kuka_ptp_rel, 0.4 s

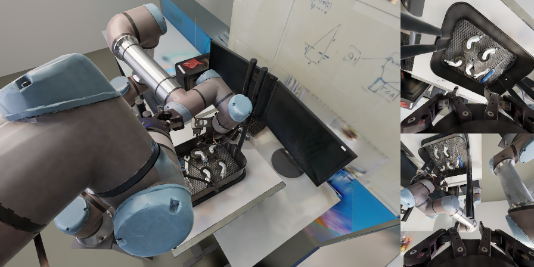R joints 56 -92 60 -2 -57 -159, 313 -197 590, -27 85 -46, -95 -30 0, 55. L joints 44 -65 75 -76 -97 -195, 447 -5 205, -37 21 -91, -50 -87 0, 70. Camera 438 -502 941, -1 58 -81, 100 2 0

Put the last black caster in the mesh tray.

R: GRIP(54.8)
L: PTP_REL {A1 0.02, A2 0.06, A3 -0.04, A4 -0.02, A5 0.01, A6 0.02}
L: GRIP(70.0)
